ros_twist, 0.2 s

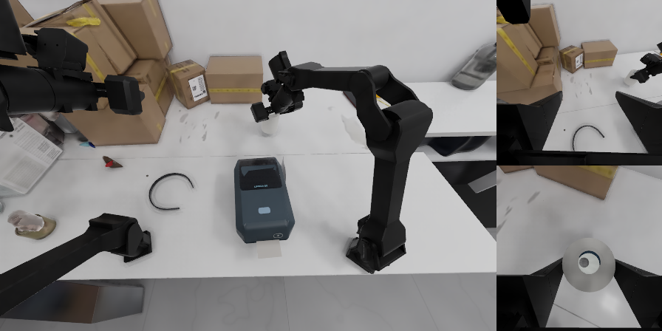R 473 -73 97, 46 23 -86, 45 -89 0, 64. L 248 281 324, 84 -10 -54, -12 -99 -1, 86. Camera -86 -12 532, 58 3 -81, 4 -100 -1

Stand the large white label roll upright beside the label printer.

right_twist: {linear: {x: -0.322, y: 0.400, z: 0.001}, angular: {x: 0.00, y: 0.00, z: 0.94}}
right_gripper: {position: 0.058}
left_twist: {linear: {x: 0.000, y: 0.000, z: 0.000}, angular: {x: 0.00, y: 0.00, z: 0.00}}
left_gripper: {position: 0.086}
